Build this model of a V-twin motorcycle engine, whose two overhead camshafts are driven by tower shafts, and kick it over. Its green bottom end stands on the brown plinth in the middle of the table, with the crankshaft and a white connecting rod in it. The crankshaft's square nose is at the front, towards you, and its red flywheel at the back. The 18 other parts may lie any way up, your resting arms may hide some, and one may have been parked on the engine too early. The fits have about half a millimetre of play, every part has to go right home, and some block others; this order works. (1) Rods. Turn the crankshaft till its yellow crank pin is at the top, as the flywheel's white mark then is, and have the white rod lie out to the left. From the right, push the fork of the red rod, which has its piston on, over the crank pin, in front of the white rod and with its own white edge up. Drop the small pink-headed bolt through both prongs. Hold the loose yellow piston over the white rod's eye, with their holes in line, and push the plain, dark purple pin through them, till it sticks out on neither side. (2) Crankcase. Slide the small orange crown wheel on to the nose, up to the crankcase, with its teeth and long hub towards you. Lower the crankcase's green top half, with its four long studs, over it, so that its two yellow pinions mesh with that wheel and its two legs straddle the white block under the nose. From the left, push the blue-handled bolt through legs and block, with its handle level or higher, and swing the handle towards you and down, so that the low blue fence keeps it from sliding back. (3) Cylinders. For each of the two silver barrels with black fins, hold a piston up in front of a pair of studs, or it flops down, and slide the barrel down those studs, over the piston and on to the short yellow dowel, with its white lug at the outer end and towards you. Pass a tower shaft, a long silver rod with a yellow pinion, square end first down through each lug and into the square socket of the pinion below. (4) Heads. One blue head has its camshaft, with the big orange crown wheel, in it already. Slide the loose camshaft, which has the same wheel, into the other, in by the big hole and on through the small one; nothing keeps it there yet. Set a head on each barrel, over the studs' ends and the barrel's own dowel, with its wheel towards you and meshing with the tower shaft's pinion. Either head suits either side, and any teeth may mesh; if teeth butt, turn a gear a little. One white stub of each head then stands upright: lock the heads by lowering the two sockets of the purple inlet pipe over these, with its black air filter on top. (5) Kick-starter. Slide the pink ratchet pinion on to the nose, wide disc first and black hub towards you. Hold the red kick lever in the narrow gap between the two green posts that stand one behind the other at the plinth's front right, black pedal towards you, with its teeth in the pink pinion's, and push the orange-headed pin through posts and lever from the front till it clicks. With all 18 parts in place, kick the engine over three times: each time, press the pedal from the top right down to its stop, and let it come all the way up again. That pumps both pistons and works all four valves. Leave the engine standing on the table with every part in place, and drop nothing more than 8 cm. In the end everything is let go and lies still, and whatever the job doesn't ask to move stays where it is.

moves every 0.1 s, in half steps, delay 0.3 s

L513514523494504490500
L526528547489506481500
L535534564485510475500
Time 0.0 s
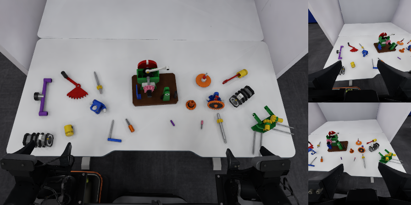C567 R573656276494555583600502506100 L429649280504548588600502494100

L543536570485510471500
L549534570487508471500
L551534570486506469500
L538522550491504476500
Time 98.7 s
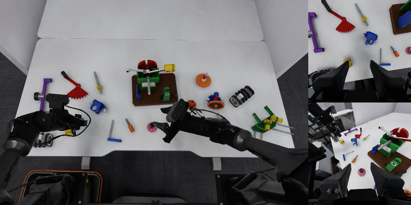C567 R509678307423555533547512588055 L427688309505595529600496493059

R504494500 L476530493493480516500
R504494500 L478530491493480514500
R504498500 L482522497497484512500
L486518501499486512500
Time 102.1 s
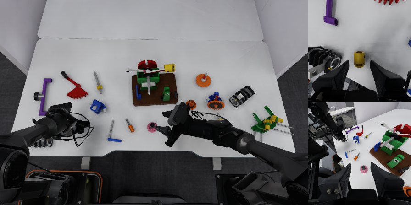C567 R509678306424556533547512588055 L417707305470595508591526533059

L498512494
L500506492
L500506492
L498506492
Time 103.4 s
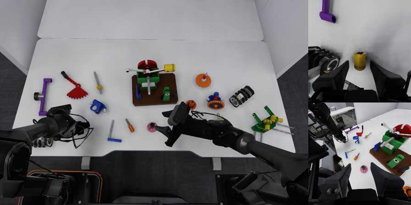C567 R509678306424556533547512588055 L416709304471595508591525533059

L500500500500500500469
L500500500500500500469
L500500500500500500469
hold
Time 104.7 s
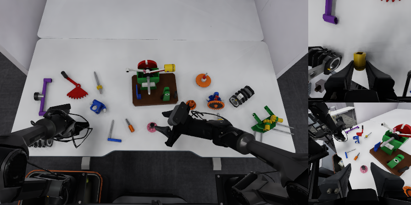C567 R509678306424556532546512588055 L417705304472596509592524532032

R498496502 L537480512518546497490
R498496502 L547480520520548497490
R498496502 L555480523522550497490
L559482525522550495490
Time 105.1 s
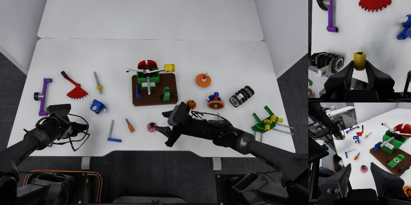C567 R509678306424556532546512588055 L419700304476594522597522514032

L563480525522550495490
L567480525520550495490
L569478525520548495490
L569478525520548495490
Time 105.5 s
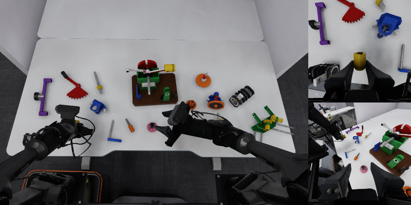C567 R509678306424556533547512588055 L428698307486592537598519490032

L571478523520546495490
L571480519520546495490
L575478516520548493490
L577478516520548493490
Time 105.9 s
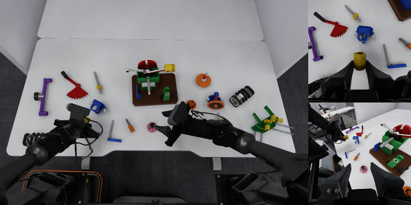C567 R509678306424556533547512588055 L438695310499588547593519467032

L581476514520550493490
L583476512520548493490
L583478510518548493490
L582480508518546493490
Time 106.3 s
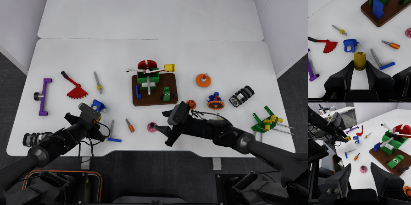C567 R509678306424556533547512588055 L449693312514583554581521446032

L582478508518546491490
L585476510520548491490
L589474510520548491490
L591470510522548491490
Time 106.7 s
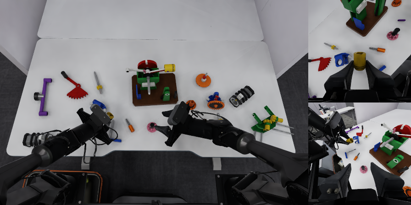C567 R509678306424556533547512588055 L461691312530578555566525429032

L592470508522546491490
L592470506524546491490
L592472504524546491490
L592472504521546489490
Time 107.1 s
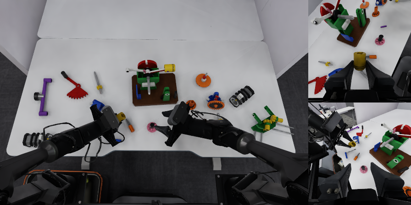C567 R509678306424556533547512588055 L473689312546572552546530417032

L590472504521544489490
L584474502521542489490
L568478499518534491490
L558478499516528491490
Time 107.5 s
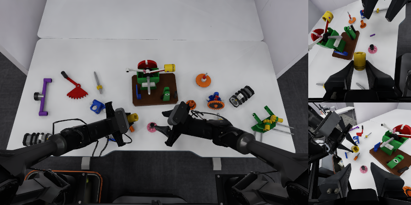C567 R509678306424556533547512588055 L485687311561565545526538411032

L550480500514524493490
L548480502512522493490
L542480502512518493490
L538482500510516494490
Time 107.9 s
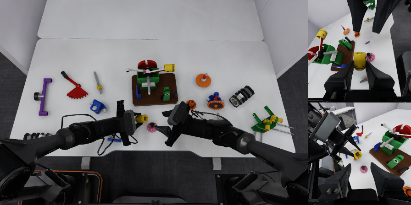C567 R509678306424556533547512588055 L493687310569561539512544411032

L532482500508514494490
L532482500508512494490
L532482500508512494490
L532484502508514494490
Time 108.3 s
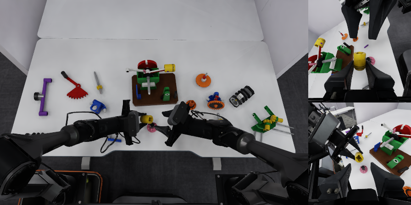C567 R509678306424556533547512588055 L497686310573559536505547412032

L528484503506510494490
L522484503506508494490
L516484503504504494490
L516484503504502494490
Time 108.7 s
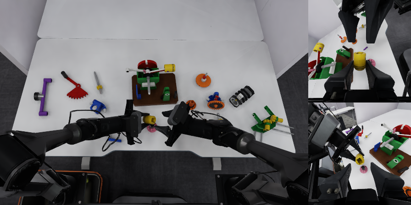C567 R509678306424556533547512588055 L500686310575558533500549413032

L514484503504502496490
L514486503
L512488503
L508490504
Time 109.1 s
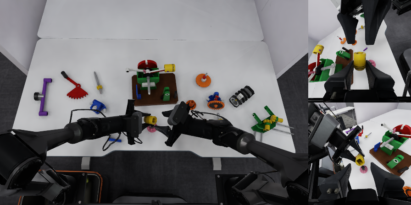C567 R509678306424556533547512588055 L501686310576557532499550413032

L504494502
hold
hold
hold
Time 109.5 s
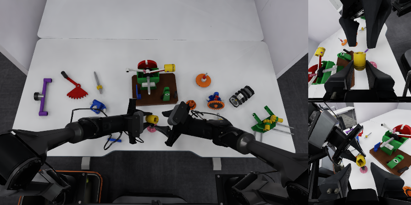C567 R509678306424556533547512588055 L502684310577556532499551414032

R492508504500500502500
R484512509
R481516511502498504500
R482514509
R484512507
R484510507
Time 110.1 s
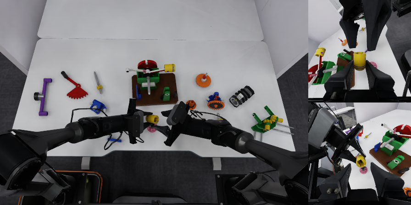C567 R508679307424555533546511588055 L502684310577556532500551414032

R484510507
R482510507
R482510507
R486506505
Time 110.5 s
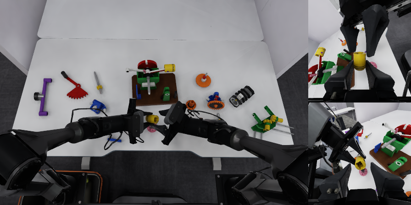C567 R506680308423555533546511588055 L502684310577556532500551414032

R492504502
R494502500
R496504498
R496504498
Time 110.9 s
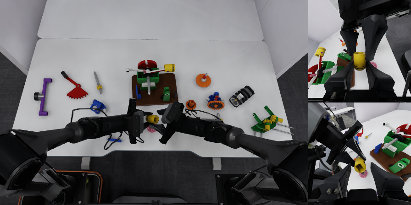C567 R504681309423555533546511588055 L502684310577556532500551414032

R496504500
R498504498
R498502498
hold
hold
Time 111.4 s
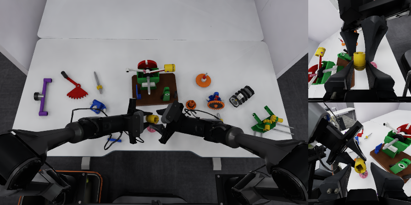C567 R504682309423554533546512588055 L502684310577556532500551414032

R500502500500500502460
R500502500500500502460
R502502500500500500460
R502502498500500500469
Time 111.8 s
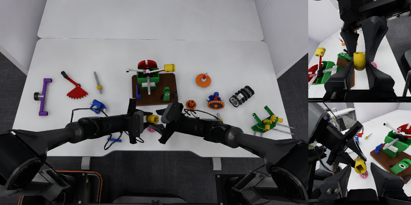C567 R504681309422554533546512588041 L502684310577556532500551414032

R502502498500500500469
R502502498500500500469
hold
hold
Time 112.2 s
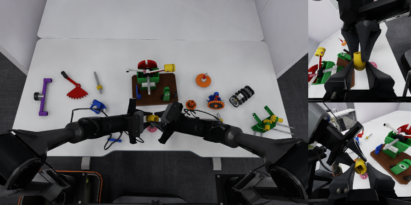C567 R503682309422553533546512588032 L502684310576556532500551414032

hold
hold
L500500500500500498514
L500500502500500498514
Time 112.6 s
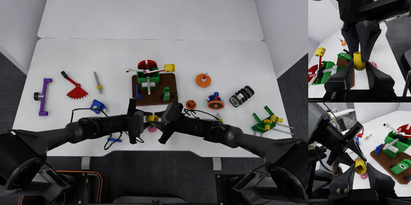C567 R504682309422553533546512588032 L502684310577556532500551414032

L500500500500500500512
hold
R498496504 L496504500
R498496504 L496504502
R498496502 L496504502
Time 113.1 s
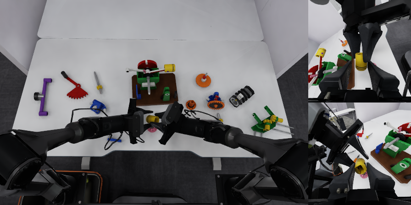C567 R504682309422554533546512588032 L502684310577555532500551414044

R498496502 L498504500
R498496502 L498504500
R500496502
hold
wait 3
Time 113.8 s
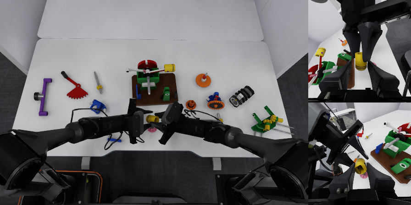C567 R504682309422554533546512588032 L502684310577555532500551414044

L486488495
L469478487
L460458492506500498500
L454446498512500495500
R505474520493508512490 L457424516525504489512
R508446538487516525490 L459406528533506484512
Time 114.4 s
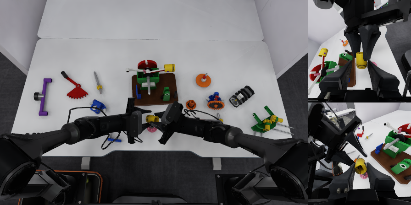C567 R504682309422553533545512588032 L499680309577554533500553415044

R510422552482522535490 L468394534539512482506
R511412554480522539490 L476390535543514482500
R510412550478520539490 L490388539545518482500
R512414547478518539490 L502390538543520484500
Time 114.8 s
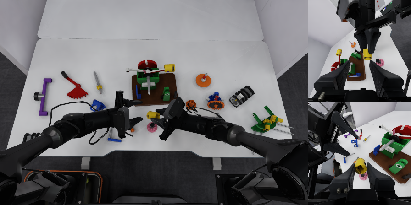C567 R505676314420548536550521584032 L492666314581543540503566425055

R510408544476516539490 L524404537539524488500
R508404542474514541490 L544420536534524490500
R499418526478506533490 L535456522520516495500
R492438510481500525490 L520482509510510498500
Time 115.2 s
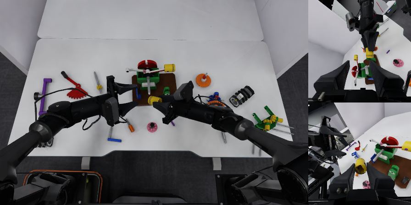C567 R506662323416535541553542573032 L491648322588525541503582443055

R488456501487498517490 L510496498502506498500
R490468498491498512490 L508500496
R492472500492498510490 L508500496
R492476498494498508490 L508500496
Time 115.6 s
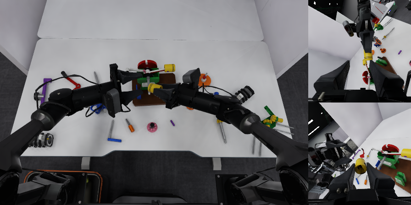C567 R506651326412526540547559565032 L494643326590521538501587450055

R492476498496498508490 L506498498
R494478498496498508490 L504496498
R494480498496498506490
R496484498
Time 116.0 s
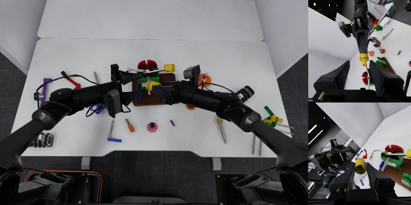C567 R505647327411524539545564563032 L495644325591521537500587450055

R496486498
R498490498
R498492498
R498494498
